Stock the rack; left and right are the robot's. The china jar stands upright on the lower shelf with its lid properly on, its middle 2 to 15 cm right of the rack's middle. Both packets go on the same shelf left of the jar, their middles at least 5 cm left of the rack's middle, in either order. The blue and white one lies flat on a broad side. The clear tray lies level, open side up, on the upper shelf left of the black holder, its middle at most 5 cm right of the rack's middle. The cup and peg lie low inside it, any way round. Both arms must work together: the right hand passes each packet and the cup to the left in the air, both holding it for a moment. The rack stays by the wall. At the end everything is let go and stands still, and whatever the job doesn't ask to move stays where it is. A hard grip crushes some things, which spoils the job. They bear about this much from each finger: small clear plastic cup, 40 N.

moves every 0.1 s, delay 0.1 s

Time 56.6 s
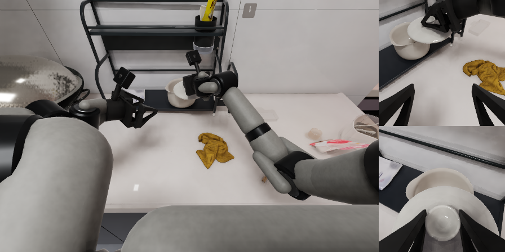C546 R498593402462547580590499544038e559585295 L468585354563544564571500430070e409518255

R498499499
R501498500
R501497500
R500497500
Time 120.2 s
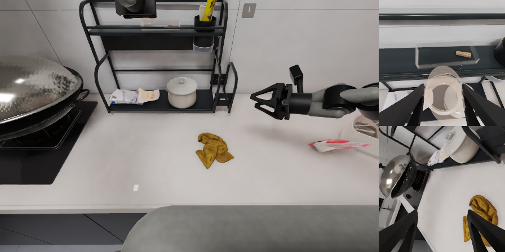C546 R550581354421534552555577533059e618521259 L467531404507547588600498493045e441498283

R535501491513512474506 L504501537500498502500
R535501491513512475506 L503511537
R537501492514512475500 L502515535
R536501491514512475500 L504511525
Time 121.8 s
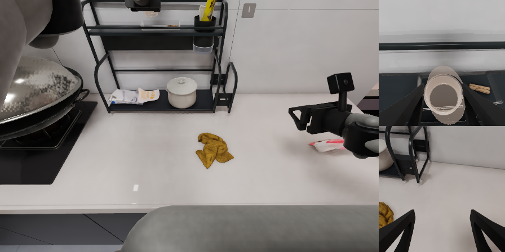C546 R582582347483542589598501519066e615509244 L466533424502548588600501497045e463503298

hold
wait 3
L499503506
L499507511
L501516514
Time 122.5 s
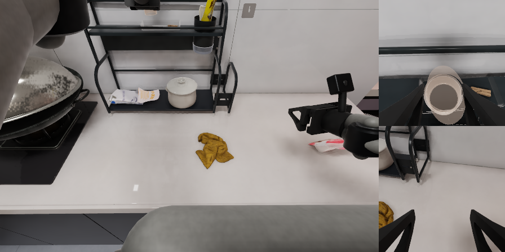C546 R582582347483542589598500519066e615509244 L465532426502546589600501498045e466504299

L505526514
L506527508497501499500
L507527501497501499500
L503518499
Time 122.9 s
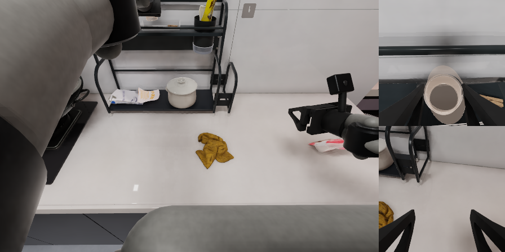C546 R582582347483542589598500519066e615509244 L465539430502547588600501497045e474509303

L500508500e490502500
L496502500
L492499500
L493500499
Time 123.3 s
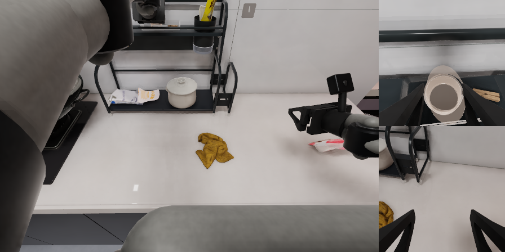C546 R582582347483542589598500519066e615509244 L468543430504548588600500495045e473510304

L494500499
L493500499
L494499500
L495499500
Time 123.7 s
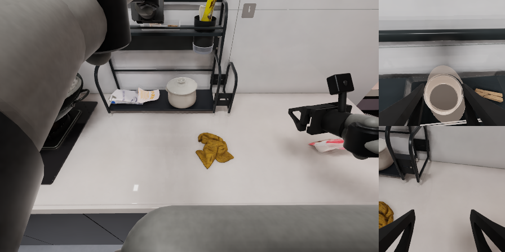C546 R582582347483542589598500519066e615509244 L467543430503547588600500496045e472510304

hold
L502501500
hold
hold
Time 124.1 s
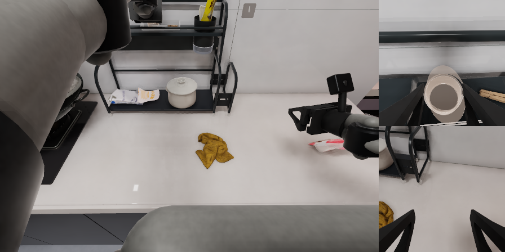C546 R582582347483542589598500519066e615509244 L465543430502547588600500497045e472510304

hold
hold
hold
L500499500500500500518
L501499500500500500518
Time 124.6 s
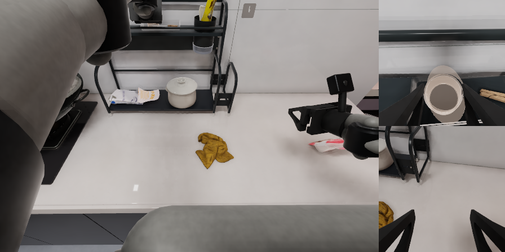C546 R582582347483542589598500519066e615509244 L465543430502547588600500497047e472510304

L500499500500500500512
hold
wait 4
L501495496500502500500
L501491493
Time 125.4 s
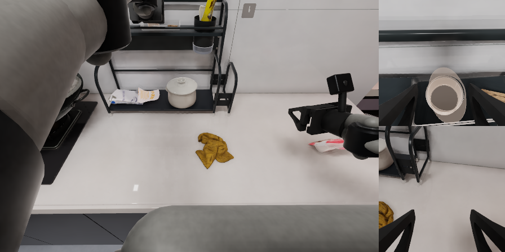C546 R582582347483542589598500519066e615509244 L466544430503548588600500496062e471510303

L495483485500504501500
L491472479502505501500
L489473467502504501500
L490477459501502500500
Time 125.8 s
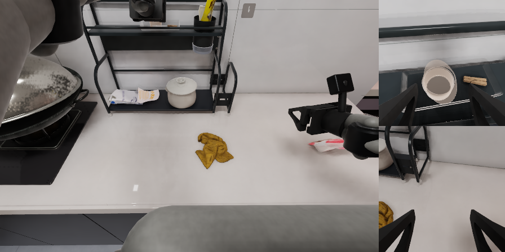C546 R582582347483542589598500519066e615509244 L469540423511549587599500488062e460504297

L493483447
L494485439
L495489440
L494489447
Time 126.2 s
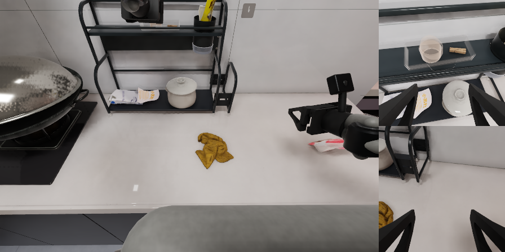C546 R582582347483542589598500519066e615509244 L471536401513549586599499485062e445494281

L493491464
L494494477
L495496491
L495500496
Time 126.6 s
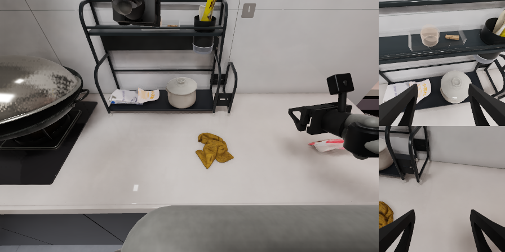C546 R582582347483542589598500519066e615509244 L471534389513548587599500486062e439490270

L496499499
L496498499
L496499499
L496499499
L497499500
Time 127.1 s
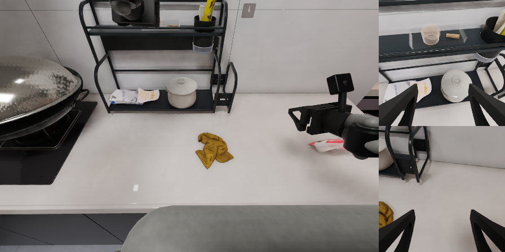C546 R582582347483542589598500519066e615509244 L470534388512548587599500486062e439490269

L498499500
hold
hold
hold
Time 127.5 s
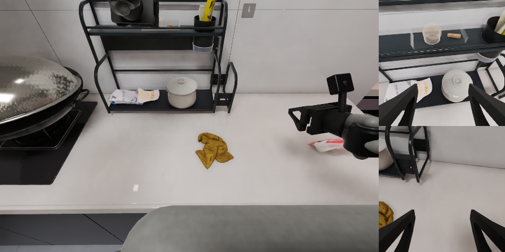C546 R582582347483542589598500519066e615509244 L470534388512548587599500487062e439490269

hold
hold
hold
hold
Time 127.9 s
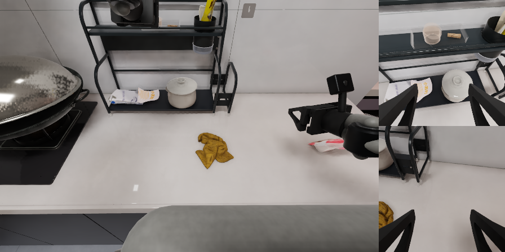C546 R582582347483542589598500519066e615509244 L469534388512548587599500487062e439490269

hold
hold
hold
hold
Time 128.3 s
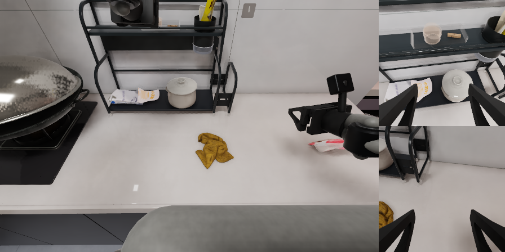C546 R582582347483542589598500519066e615509244 L469534388512548587599500487062e439490269

done
